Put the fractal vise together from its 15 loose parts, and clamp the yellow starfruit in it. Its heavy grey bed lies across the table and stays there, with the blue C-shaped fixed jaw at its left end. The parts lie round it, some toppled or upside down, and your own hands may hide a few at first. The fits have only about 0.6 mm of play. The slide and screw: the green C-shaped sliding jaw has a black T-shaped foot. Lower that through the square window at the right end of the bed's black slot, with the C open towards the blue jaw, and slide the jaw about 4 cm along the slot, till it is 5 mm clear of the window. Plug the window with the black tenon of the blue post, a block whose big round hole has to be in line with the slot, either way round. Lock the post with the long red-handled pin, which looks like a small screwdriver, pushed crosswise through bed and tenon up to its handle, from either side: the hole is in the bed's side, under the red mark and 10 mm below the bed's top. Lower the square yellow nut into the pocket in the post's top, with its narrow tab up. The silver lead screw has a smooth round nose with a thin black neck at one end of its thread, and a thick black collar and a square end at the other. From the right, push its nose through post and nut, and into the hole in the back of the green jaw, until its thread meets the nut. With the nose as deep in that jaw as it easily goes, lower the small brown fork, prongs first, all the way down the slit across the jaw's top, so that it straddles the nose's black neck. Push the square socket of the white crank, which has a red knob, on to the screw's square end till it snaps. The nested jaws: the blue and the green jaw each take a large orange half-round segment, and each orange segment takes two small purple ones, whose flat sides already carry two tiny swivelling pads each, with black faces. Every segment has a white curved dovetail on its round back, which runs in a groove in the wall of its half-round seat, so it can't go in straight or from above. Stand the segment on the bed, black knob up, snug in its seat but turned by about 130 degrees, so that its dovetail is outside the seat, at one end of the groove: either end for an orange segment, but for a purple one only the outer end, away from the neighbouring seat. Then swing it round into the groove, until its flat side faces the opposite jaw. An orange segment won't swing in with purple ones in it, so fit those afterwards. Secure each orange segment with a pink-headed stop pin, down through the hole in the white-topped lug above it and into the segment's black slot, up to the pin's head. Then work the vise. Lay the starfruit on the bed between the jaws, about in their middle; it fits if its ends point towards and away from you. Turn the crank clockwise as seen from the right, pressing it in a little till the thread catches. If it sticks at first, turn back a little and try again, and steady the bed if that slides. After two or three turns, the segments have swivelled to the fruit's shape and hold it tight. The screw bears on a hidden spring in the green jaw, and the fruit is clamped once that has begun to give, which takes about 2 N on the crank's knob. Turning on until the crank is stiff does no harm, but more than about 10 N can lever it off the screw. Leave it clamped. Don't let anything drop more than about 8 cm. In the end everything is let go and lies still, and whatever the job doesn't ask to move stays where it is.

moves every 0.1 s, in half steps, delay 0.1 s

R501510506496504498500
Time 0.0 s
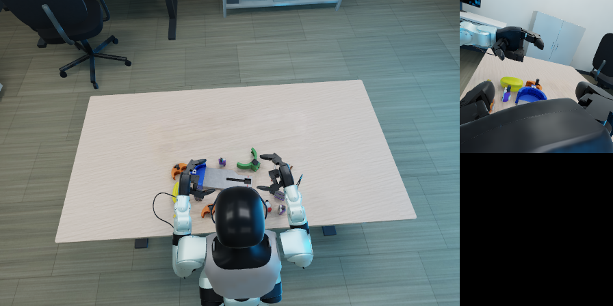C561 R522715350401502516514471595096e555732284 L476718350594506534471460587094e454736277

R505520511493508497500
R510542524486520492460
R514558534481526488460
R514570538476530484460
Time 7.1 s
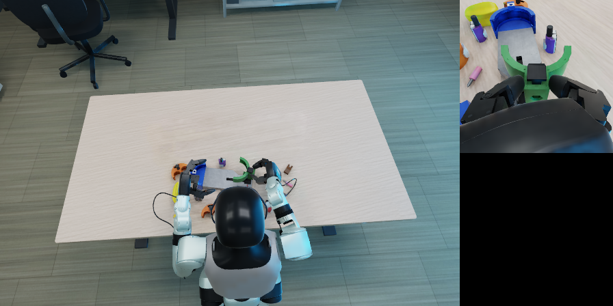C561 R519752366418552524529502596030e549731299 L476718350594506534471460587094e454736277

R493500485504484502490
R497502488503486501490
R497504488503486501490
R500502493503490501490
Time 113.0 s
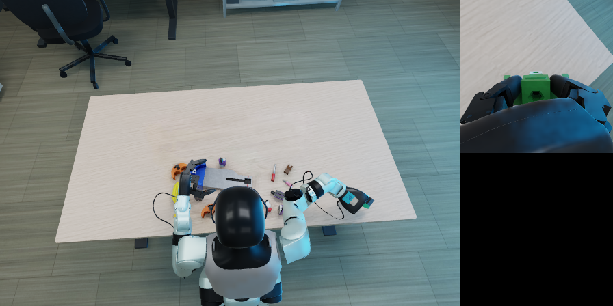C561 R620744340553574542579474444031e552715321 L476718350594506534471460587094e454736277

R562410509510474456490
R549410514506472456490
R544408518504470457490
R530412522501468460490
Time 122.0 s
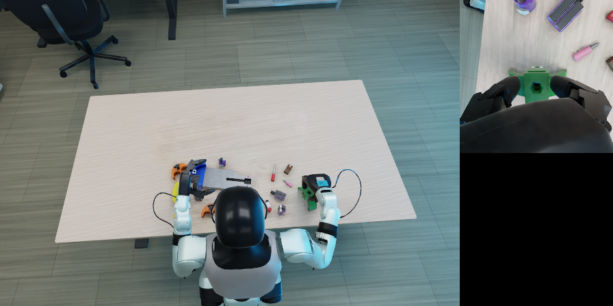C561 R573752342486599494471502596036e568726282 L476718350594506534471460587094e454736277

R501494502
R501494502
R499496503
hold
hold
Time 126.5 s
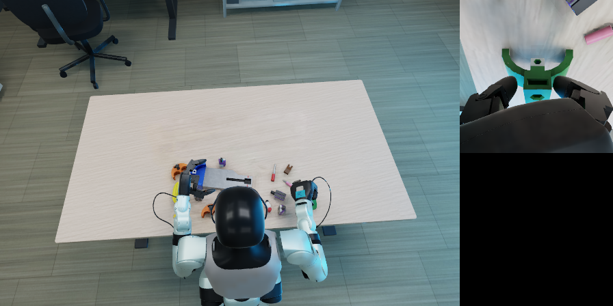C561 R573757342548586516469500595043e564727272 L476718350594506534471460587094e454736277

R498504501499500503460
R501500502499500503465
R500500500499500503473
R500500500499500503473
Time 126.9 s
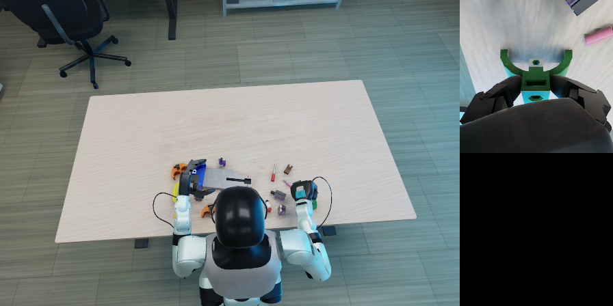C561 R573758342547587516468500595031e566726273 L476718350594506534471460587094e454736277

R500500500500500500473
hold
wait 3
R500490500
R500482500
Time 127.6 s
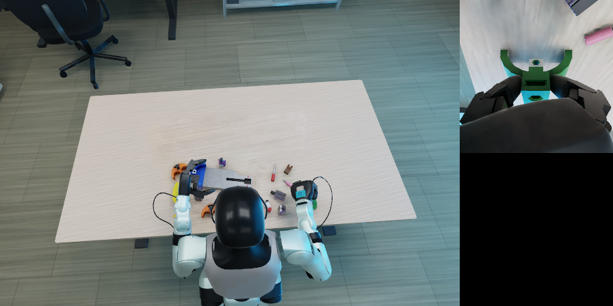C561 R573758342547587516468500595031e566726273 L476718350594506534471460587094e454736277

R497454502499500503490
R496430505501502506490
R482422509502504515490
R471424511500506523490
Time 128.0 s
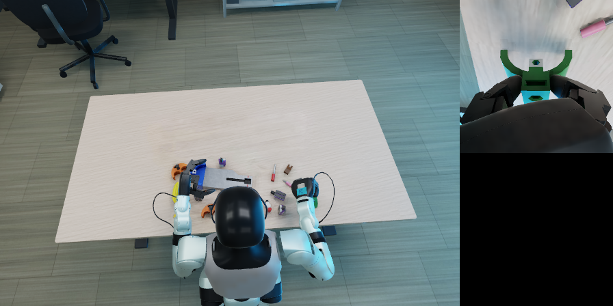C561 R572751342545588514469501595031e568725274 L476718350594506534471460587094e454736277

R460446515500506531490e508500532
R458464516498508534490e499504533
R451484516496510540490
R447490516497510544490
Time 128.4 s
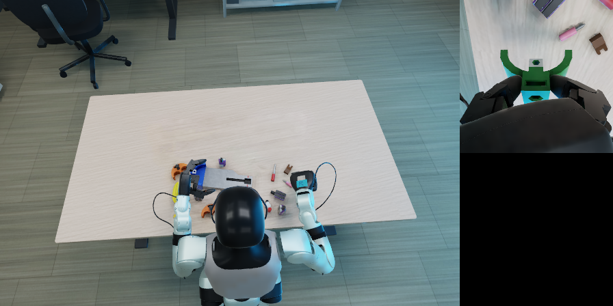C561 R565742345529595512473496596031e569725279 L476718350594506534471460587094e454736277

R447496516496510543490
R449496517497508542490
R449500517496508540490
R449500517495510541490
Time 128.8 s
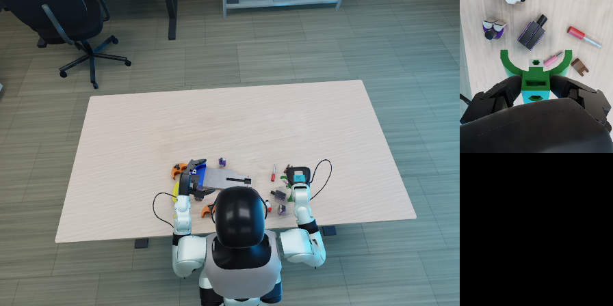C561 R556741348504599509480492598031e564729284 L476718350594506534471460587094e454736277

R448500518495510541490
R449500517496508540490
R448502515496508540490
R447500516495508541490
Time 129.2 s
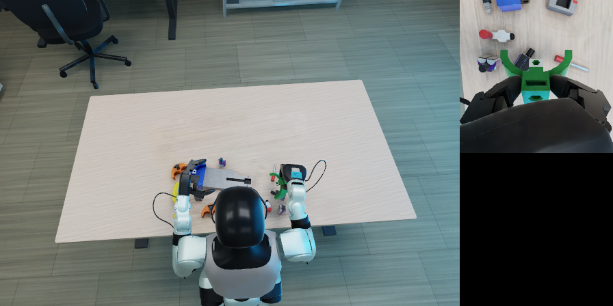C561 R547742351480598507489491599031e557731289 L476718350594506534471460587094e454736277

R443500519496508543490
R444498520496506543490
R444498520497506542490
R447498521498508539490
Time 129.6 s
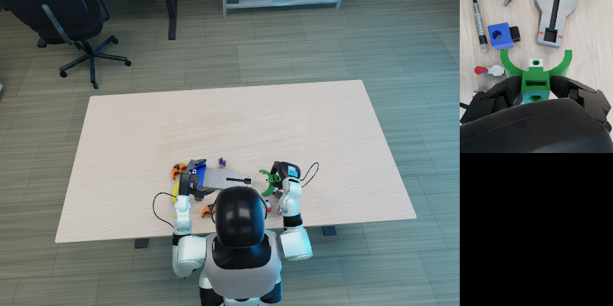C561 R537742354456590506497492600031e550733292 L476718350594506534471460587094e454736277

R444498520497508542490
R442498520497508542490
R442498520499506543490
R443498521497506542490
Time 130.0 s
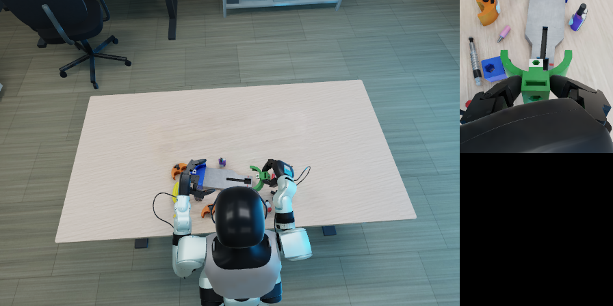C561 R528743357436576507505494600031e543733294 L476718350594506534471460587094e454736277

R442506520497506542490
R440512521499506540490
R456508513501502528490
R466512509502498518490
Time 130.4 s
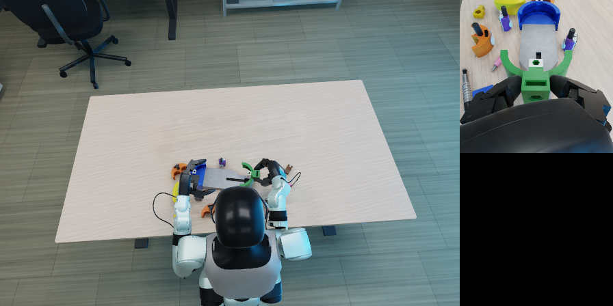C561 R521745360420559511513499599031e537733294 L476718350594506534471460587094e454736277

R472516508503496512490
R469522507503496512490
R474510504504496510490e504500500 Le500500500
R476506503504496507490
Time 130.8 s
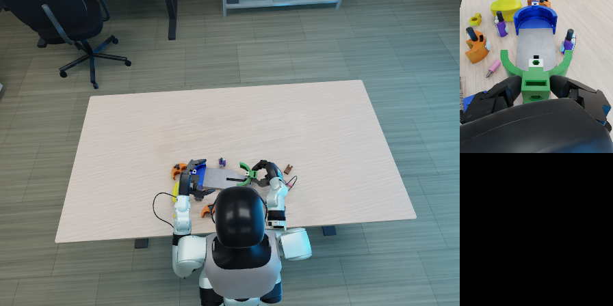C561 R519750362416554512515501599031e536733294 L476718350594506534471460587094e454736277

R478502502504496507490
R478506502503496505490
R479506501503494505490
R482508502502494503490
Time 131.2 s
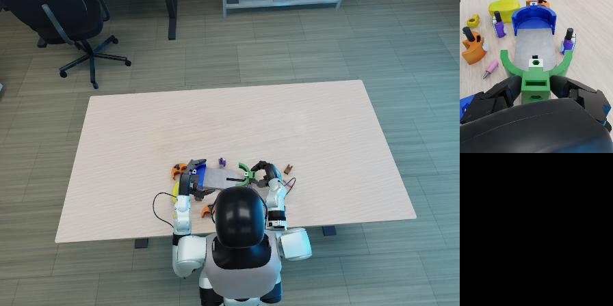C561 R518752362415552513516501599031e536733294 L476718350594506534471460587094e454736277

R482508502502494503490
R482508502504496502490
R482500502504496502490
R482494502504496502490
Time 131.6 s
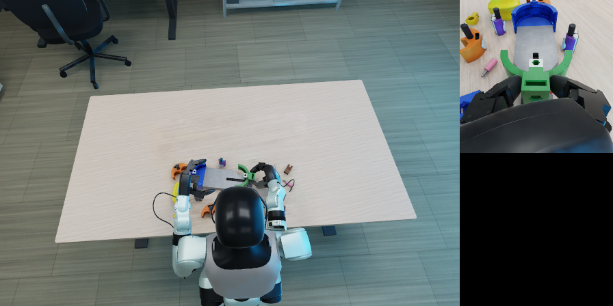C561 R517755362415551513516502599031e536733294 L476718350594506534471460587094e454736277

R484492501504494502490
R485492502504494502490
R484490501504494502490
R485490502504496502490
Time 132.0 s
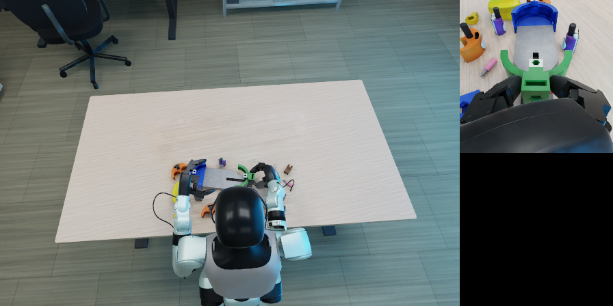C561 R517755362415550512515502599031e536733294 L476718350594506534471460587094e454736277

R487490501
R489492502
R494494501
R497496502
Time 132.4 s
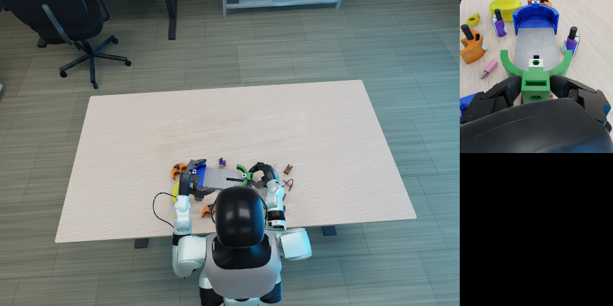C561 R516755362414550512514501599031e536733294 L476718350594506534471460587094e454736277

hold
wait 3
R497504499499498498490
R496508500
R497512499
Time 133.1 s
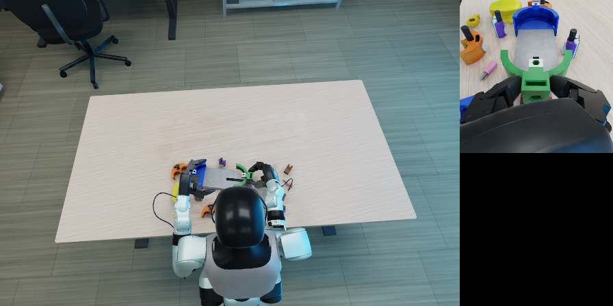C561 R515754362414550512513500599031e536733294 L476718350594506534471460587094e454736277

R499516498
R502512499
R502512499
R502510499
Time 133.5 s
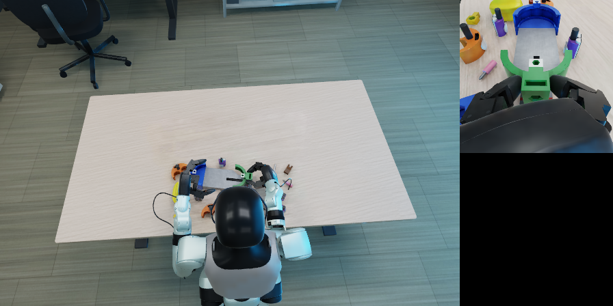C561 R514756362414550511513500599031e536733294 L476718350594506534471460587094e454736277

R504512500
R504514500
R504516500
R505520497
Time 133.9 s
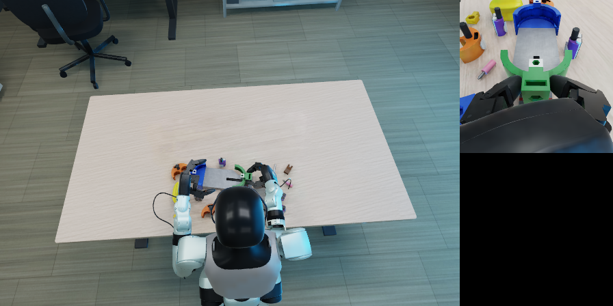C561 R514756363414549511512499599031e536733295 L476718350594506534471460587094e454736277

R500500500500500500490
R500500500
hold
hold
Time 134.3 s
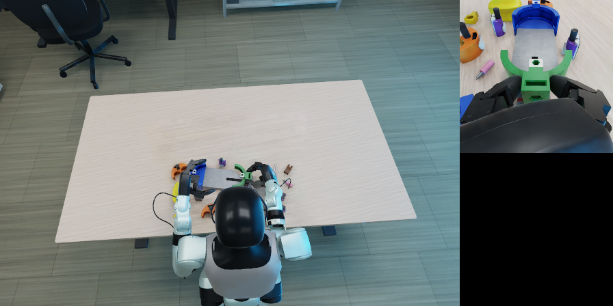C561 R514756363414549512512498599031e536733295 L476718350594506534471460587094e454736277

hold
R509506495496500498490
R514510492493500497490
R512508493
R507506493496506498490
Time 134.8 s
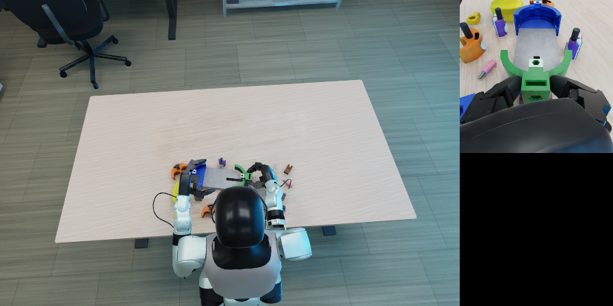C561 R514756362414549510512499599031e536733295 L476718350594506534471460587094e454736277

R506506494499506498490e502502492 Le500500500
R505504497e509502495 Le500500500
R499504494499504498490
R499504494
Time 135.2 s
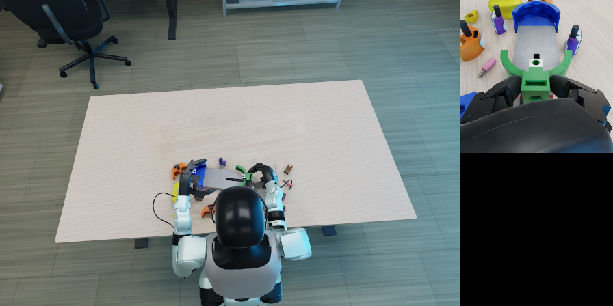C561 R515757362415551512514499599031e537733294 L476718350594506534471460587094e454736277

R500504496
R500506500497496499490
R502506503497494499490
R503506505496490500490
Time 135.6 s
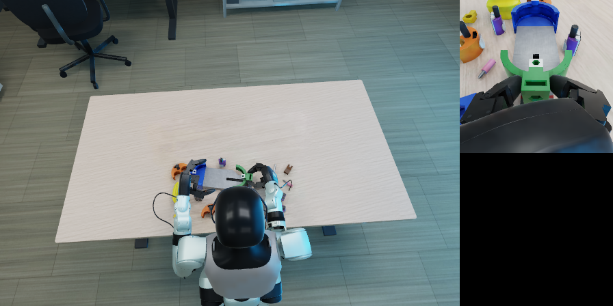C561 R515757362415551513514499599031e537733294 L476718350594506534471460587094e454736277

R508506505498490501490
R509506504498494501490
R506506501
R503504498498506501490
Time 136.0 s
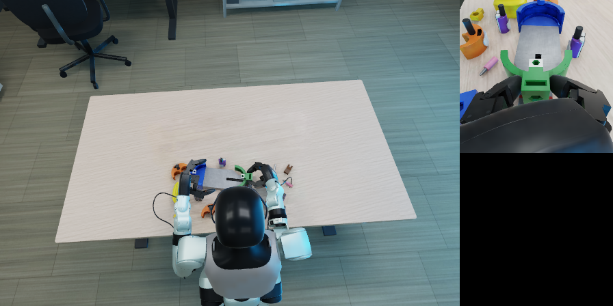C561 R515757362414551507508500600031e539733296 L476718350594506534471460587094e454736277

R501504494498510501490
R505504497499510498490
R506502499
R506504499
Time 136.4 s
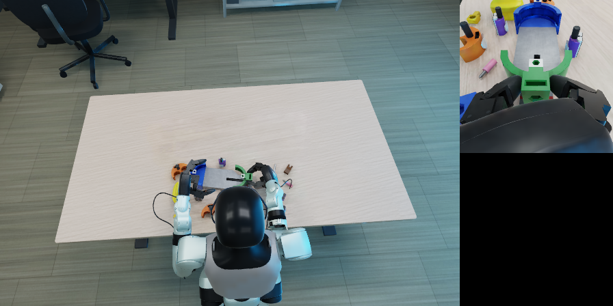C561 R515757362414550510512500599031e538733295 L476718350594506534471460587094e454736277

R505504497
R503504498
R502504499
R502504499
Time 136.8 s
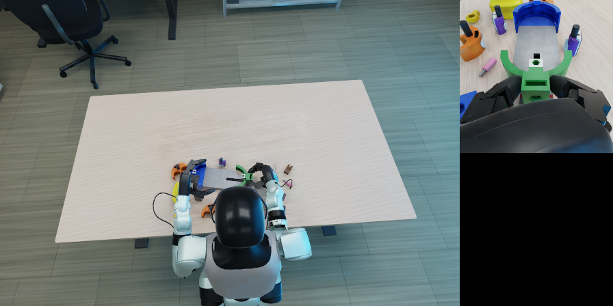C561 R515757362414550511513500599031e538733294 L476718350594506534471460587094e454736277

R502504499
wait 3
R502508499
R502512499
R502516499
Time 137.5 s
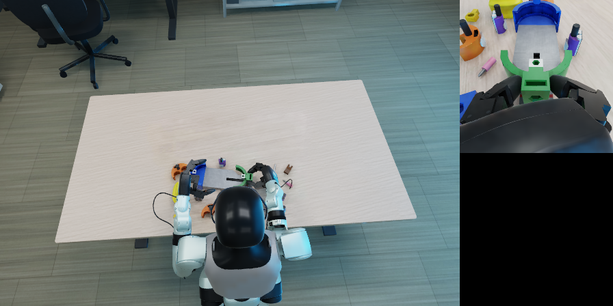C561 R515757362415551511513500599031e538733294 L476718350594506534471460587094e454736277

R502516499
R500510500
R502506499
R500500500500500500490
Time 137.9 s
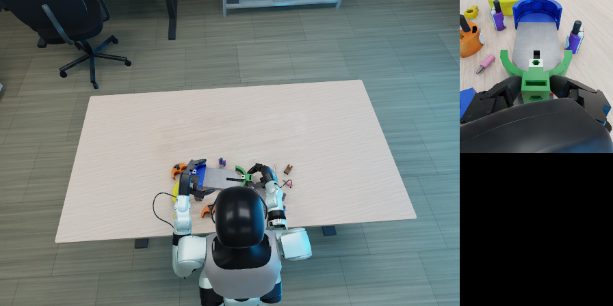C561 R515759362415551511512499599031e538733295 L476718350594506534471460587094e454736277

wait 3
R498498501
R497496502
R494496501
R492496503
R490496504
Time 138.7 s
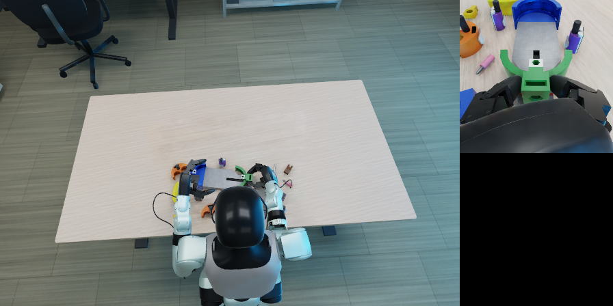C561 R515759362415551511513499599031e538733295 L476718350594506534471460587094e454736277

R490496504
R486496504
R483496503
R479496504
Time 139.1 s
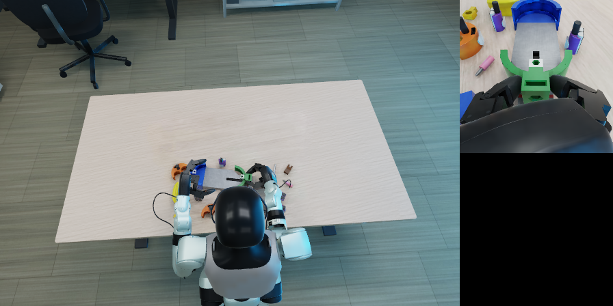C561 R514759362415551511513500599031e538733295 L476718350594506534471460587094e454736277

R479496504
R483496503
R500500500500500500490
hold
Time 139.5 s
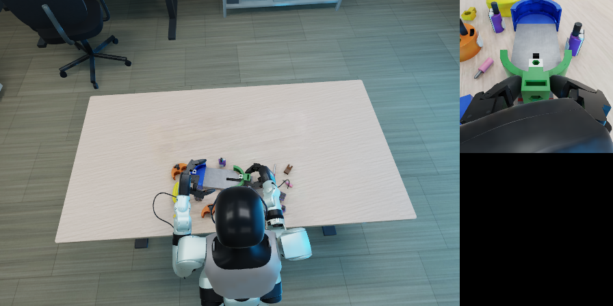C561 R512759363415551511513500599031e537733295 L476718350594506534471460587094e454736277

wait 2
R494500499
R492500498503498501490
R492498498
R493496500
R493496500
R494496501
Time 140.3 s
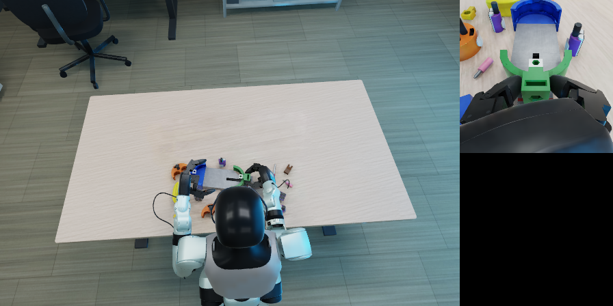C561 R512759363415551512513499599031e537733295 L476718350594506534471460587094e454736277

R494496501
R494496501
R494498501
R496500500
R494500499
R494502499
R494500499
R493498500
R493498500
R493498500
R494498499
R494498499
R493498500
R493498500
R494498499
R494498499
R494500499
R493500497
R493500497
R494500499
R496500500
R494500501
R495498503
R495496503
R495496503
R496496500
R494496499
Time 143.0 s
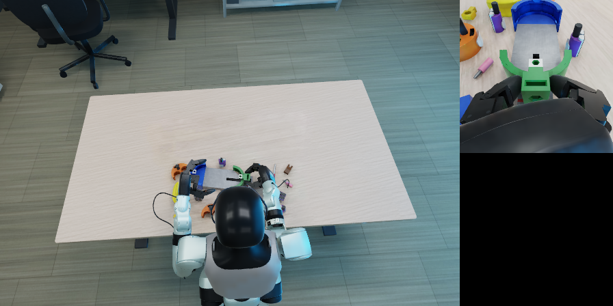C561 R512759363415551511512499599031e537733295 L476718350594506534471460587094e454736277

R496498498
R496498498
R496498500
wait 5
R493500500
R488500500
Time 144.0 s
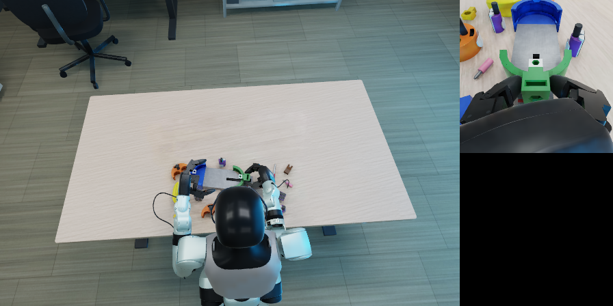C561 R512759363415551511513499599031e536733295 L476718350594506534471460587094e454736277

R482500502
R480500503
R485500502
R485500502
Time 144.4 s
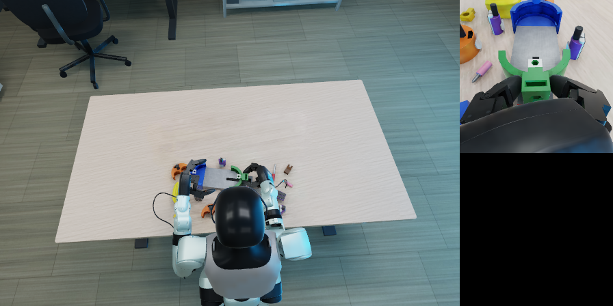C561 R510759363415551512513498599031e536733295 L476718350594506534471460587094e454736277

R500500500
R500500500
R500498500
R502498499
hold
R502498496
R503500498
R502502496
R502502496
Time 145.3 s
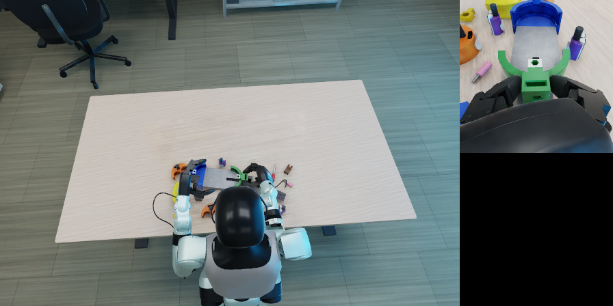C561 R510759363415551512513498599031e535733295 L476718350594506534471460587094e454736277

R502502496
R502502496
R501500497
R501498497
hold
R502496499
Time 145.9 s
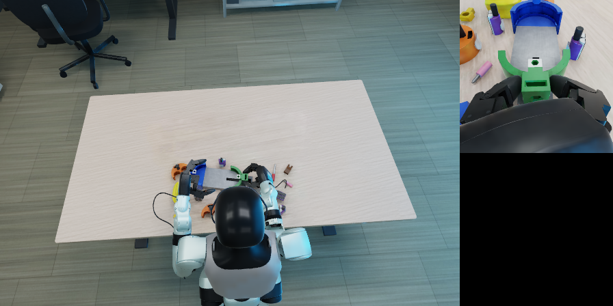C561 R510759363415551512513498599031e535733295 L476718350594506534471460587094e454736277

R502496499
R503498501
hold
R502500499
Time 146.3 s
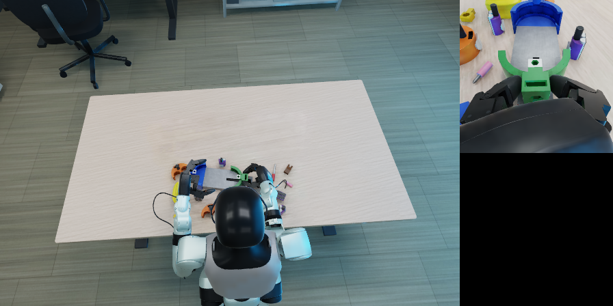C561 R510759363415551512513498599031e535733295 L476718350594506534471460587094e454736277

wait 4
R496500500
R491502501
R491502501e502500503 Le500500500
R487502501
R500500500
hold
R500498500
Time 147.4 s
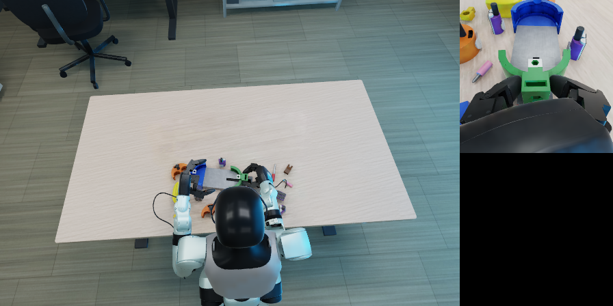C561 R510759363415552512512498599031e536733295 L476718350594506534471460587094e454736277

R500498500
hold
R498500501
R498500504
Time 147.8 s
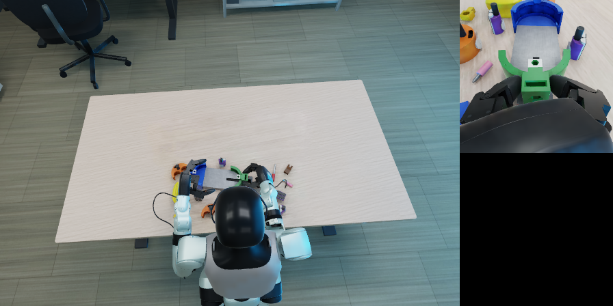C561 R510759363415552512512498599031e536733295 L476718350594506534471460587094e454736277

R498500504
R498498504
R497498502
R496498500
R497498499
R496500498
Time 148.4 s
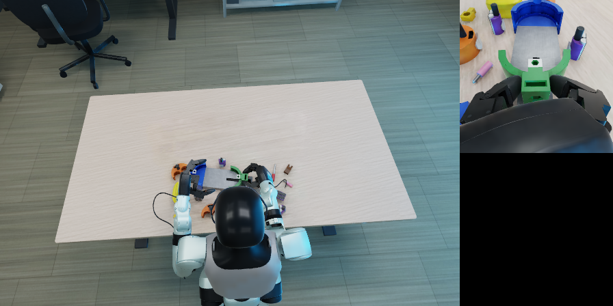C561 R510759363415552511512498599031e536733295 L476718350594506534471460587094e454736277

R498502497
hold
R499502498
R500502500
